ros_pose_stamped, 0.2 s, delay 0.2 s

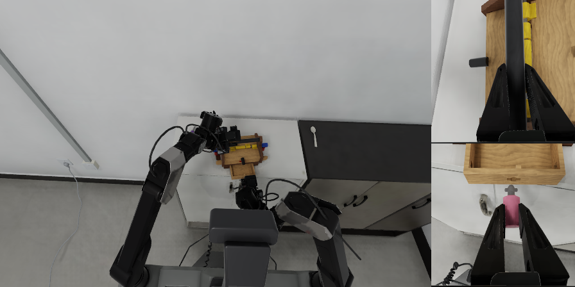R 325 -57 22, 84 14 -52, 16 -99 0, 15. L 475 -10 117, 38 -69 -61, -90 -14 -41, 17. Camera -84 50 927, 56 2 -83, 3 -100 0
right_pose: {position: {x: 0.3251, y: -0.0574, z: 0.0222}, orientation: {x: -0.870, y: -0.068, z: -0.486, w: 0.040}}
right_gripper: {position: 0.0154}
left_pose: {position: {x: 0.4753, y: -0.0103, z: 0.1172}, orientation: {x: 0.622, y: -0.647, z: 0.426, w: 0.113}}
left_gripper: {position: 0.0167}

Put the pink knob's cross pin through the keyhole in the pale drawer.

right_pose: {position: {x: 0.3291, y: -0.0588, z: 0.0211}, orientation: {x: -0.871, y: -0.067, z: -0.485, w: 0.038}}
right_gripper: {position: 0.0000}
left_pose: {position: {x: 0.4735, y: -0.0092, z: 0.1095}, orientation: {x: 0.629, y: -0.648, z: 0.414, w: 0.116}}
left_gripper: {position: 0.0000}
